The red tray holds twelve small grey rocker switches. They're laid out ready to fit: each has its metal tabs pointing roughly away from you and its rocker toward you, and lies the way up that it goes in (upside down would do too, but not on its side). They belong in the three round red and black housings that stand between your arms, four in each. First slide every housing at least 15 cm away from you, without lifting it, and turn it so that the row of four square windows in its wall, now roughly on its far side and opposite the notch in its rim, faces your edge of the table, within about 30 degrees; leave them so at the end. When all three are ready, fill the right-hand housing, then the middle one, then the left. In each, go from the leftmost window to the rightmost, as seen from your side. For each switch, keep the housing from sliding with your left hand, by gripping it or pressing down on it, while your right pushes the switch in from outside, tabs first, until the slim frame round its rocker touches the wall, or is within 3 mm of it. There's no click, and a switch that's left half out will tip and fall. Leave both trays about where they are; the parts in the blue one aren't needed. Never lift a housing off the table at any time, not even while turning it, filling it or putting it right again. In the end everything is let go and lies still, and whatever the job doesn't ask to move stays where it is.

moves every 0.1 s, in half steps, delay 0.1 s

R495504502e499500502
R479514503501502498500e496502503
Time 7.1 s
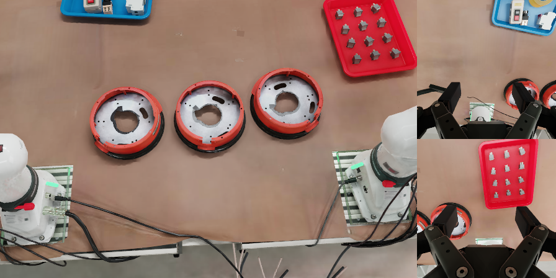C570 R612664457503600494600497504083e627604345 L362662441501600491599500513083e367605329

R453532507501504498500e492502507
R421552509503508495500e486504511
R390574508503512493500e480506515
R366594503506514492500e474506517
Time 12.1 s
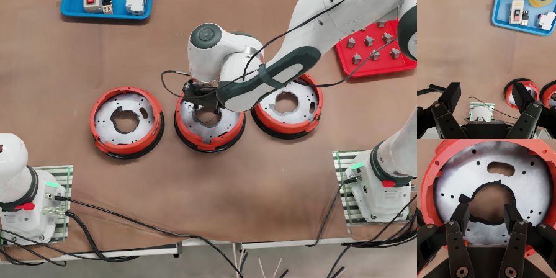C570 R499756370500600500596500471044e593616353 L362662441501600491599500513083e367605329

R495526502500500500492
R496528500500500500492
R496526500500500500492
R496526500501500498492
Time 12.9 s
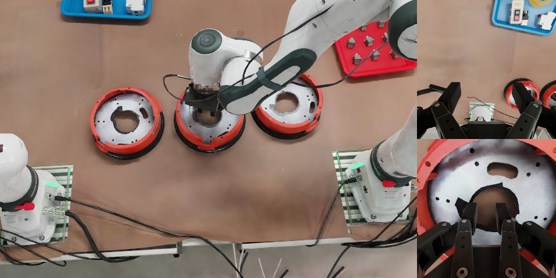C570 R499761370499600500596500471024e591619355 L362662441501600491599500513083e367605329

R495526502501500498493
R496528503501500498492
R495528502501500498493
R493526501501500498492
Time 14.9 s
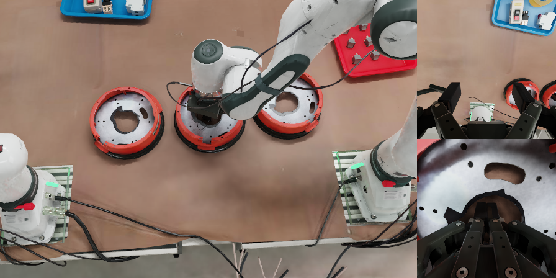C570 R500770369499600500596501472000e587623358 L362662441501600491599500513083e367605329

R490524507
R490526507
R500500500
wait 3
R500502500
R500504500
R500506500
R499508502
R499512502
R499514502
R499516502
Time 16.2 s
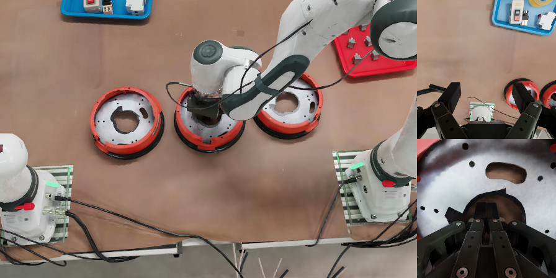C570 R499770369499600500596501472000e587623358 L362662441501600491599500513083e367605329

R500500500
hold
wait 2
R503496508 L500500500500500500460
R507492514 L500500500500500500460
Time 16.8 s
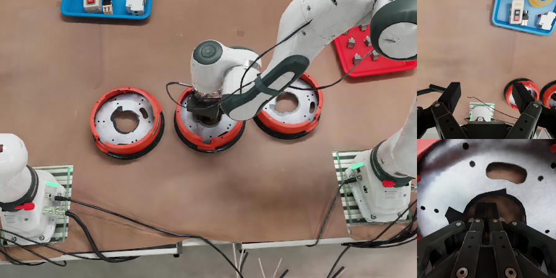C570 R499770369499600500596501472000e587623358 L362662441501600491599500513081e367605329

R510488525 L500500500500500500460
R515484534 L500500500500500500460
R516480545 L500500500500500500460
R516480552 L500500500500500500460
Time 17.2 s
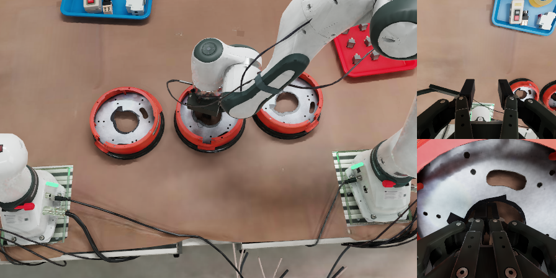C570 R500770373499600501596501471000e588623358 L362662441501600491599500513024e367605329

R513480557 L500500500500500500476
R510484560 L500500500500500500492
R507486565
R505490569
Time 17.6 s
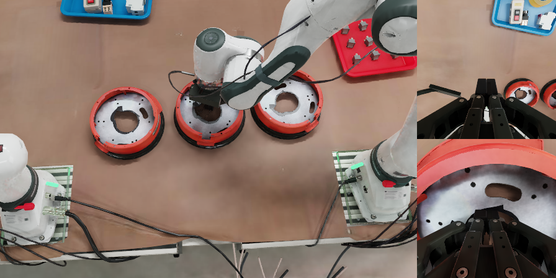C570 R501769380499600501596501471000e589623360 L362662441501600491599500513000e367605329

R503492570
R501496569
R500500566
R498504565
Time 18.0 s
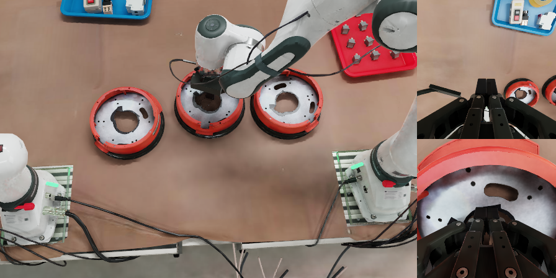C570 R502767390500600502596501471000e590623362 L362662441501600491599500513000e367605329

R495508566494498499500
R495508566494498499500
R495510568494498499500
R495510568494500499500
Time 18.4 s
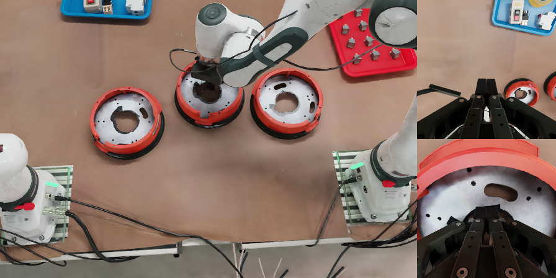C570 R503767398500600502596501472000e591625365 L362662441501600491599500513000e367605329

R496508569
R496508569
R497508567
R497508567
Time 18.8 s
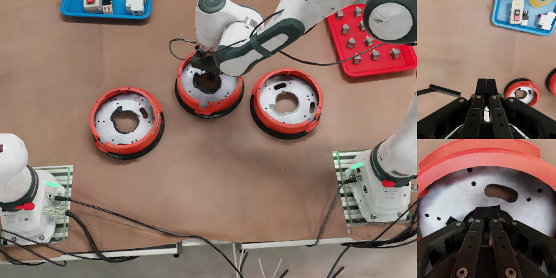C570 R503767407500600502596500471000e591628368 L362662441501600491599500513000e367605329

R497508567
R497506567
R496506569
R498508570
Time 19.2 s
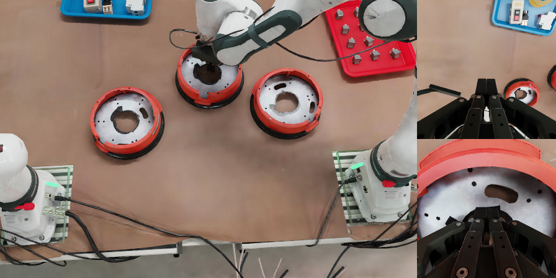C570 R503767416501600502596500471000e591630371 L362662441501600491599500513000e367605329

R498508570495498502500
R499510568495498502500
R499510568495498502500
R501508569494498499500
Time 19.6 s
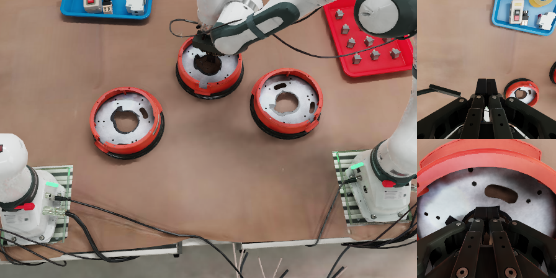C570 R503767425500600502596500471000e591633374 L362662441501600491599500513000e367605329

R501508569494500499500
R500508571493500501500
R500508571495500502500
R500510571495498502500
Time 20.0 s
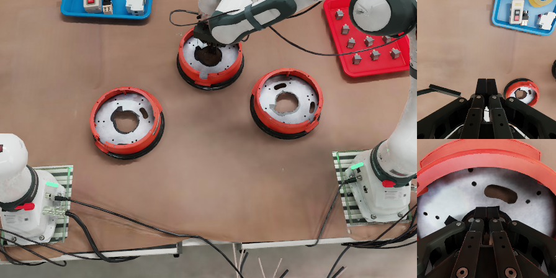C570 R504767435501600502596500471000e590637378 L362662441501600491599500513000e367605329

R500510571495498502500
R501510569495498502500
R500510566495500502500
R500510562495500502500
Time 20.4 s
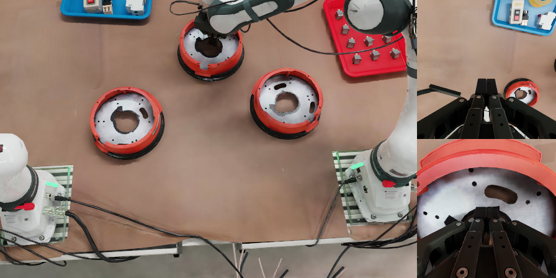C570 R505767442501600502596500471000e590641380 L362662441501600491599500513000e367605329

R500510553495500502500
R498508546495498502500
R498508532495498502500
R499508522495498502500
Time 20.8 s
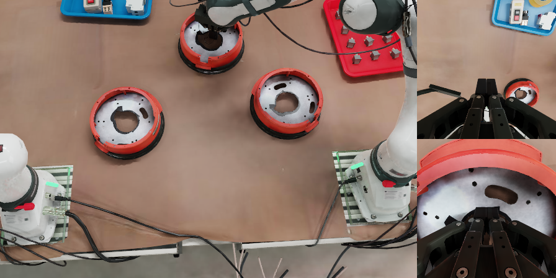C570 R505767448501600502596500471000e590644382 L362662441501600491599500513000e367605329

R499506506495498502500
R500504496495498502500
R501502485495498502500
R500500476495498502500
R500500476495498502500
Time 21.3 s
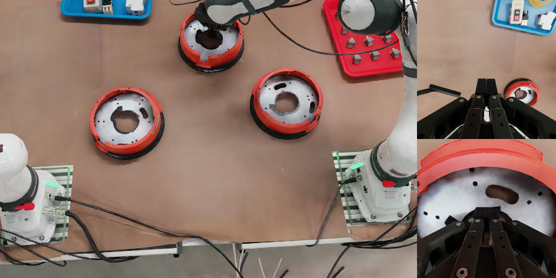C570 R504768448501600502596500471000e589644382 L362662441501600491599500513000e367605329

R500500471495500502500
R503498470
R504496469
R506494474
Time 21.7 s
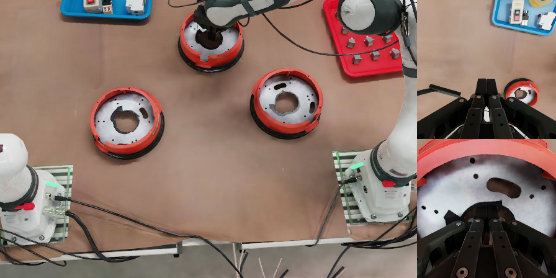C570 R503768446501600501596499472000e589644382 L362662441501600491599500513000e367605329

R506490474
R506490472
R506490472
R507490475
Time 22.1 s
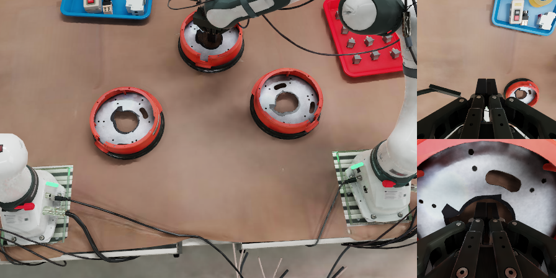C570 R503768443501600501596499473000e589643381 L362662441501600491599500513000e367605329

R507492481
R507492486
R506494487
R506494487
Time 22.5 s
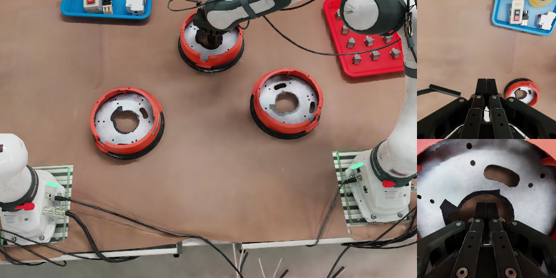C570 R503768442501600501596499472000e590642381 L362662441501600491599500513000e367605329

R507494490
R507496494
R505496498
R504500500
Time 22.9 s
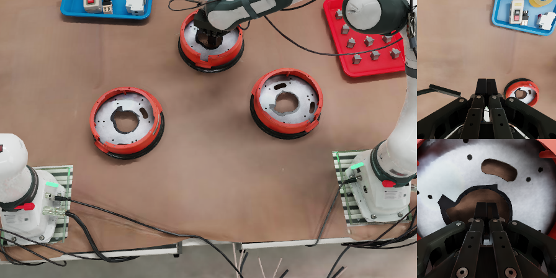C570 R504767441500600500596500472000e590641380 L362662441501600491599500513000e367605329

hold
hold
hold
R496500500
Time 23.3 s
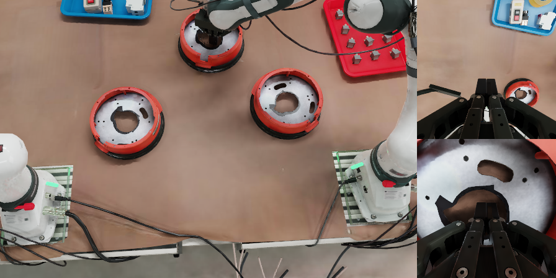C570 R504767441500600500596500471000e591640380 L362662441501600491599500513000e367605329

R496500500
R496500500
R496500500
R497500501
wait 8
L504502500e500500500
L514512502500496500500e504500497
L532524502501492503500e507498494
L554542503501488503500e511498492
L576558503503482504500e516496485
L592572497503478504500e518494480
L606584486504474506500e520492472
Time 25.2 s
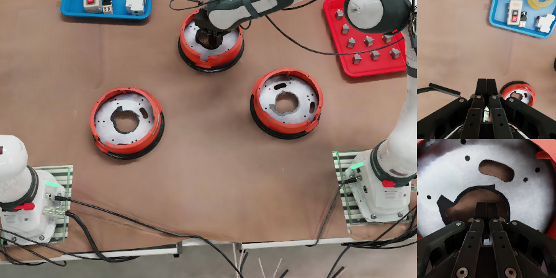C570 R504767441500600500596500471000e591640380 L371670442500600491598502520000e369605329

L617594473504472506500e521490464
L624602457506468505500e521488455
L629608441506466505500e518486447
L631612422508462506500e515484439
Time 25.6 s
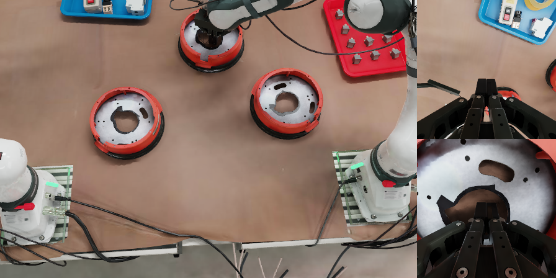C570 R504767441500600500596500471000e591640380 L391686440499600492594504534000e372604328

L631614405508462506500e514484433
L627616390509460504500e508484431
L619618375510460502500e502486430
L606618364510458502500e496486429
